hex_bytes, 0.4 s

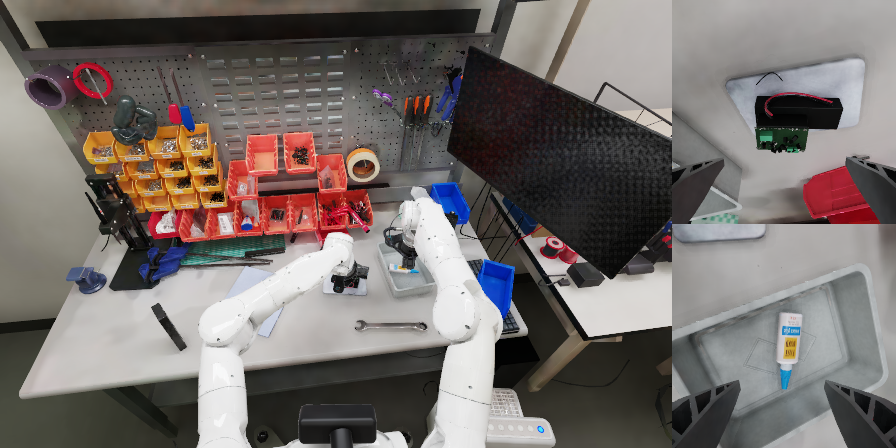R 248 919 751, 3 96 28, 12 -29 95, 58. L 42 935 705, 12 88 46, -97 0 25, 82. Camera 1058, 0 71 70, 100 0 0

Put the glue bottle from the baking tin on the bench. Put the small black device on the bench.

7F186AB3378E8CC8DE6F18017FFA367FC80080201D
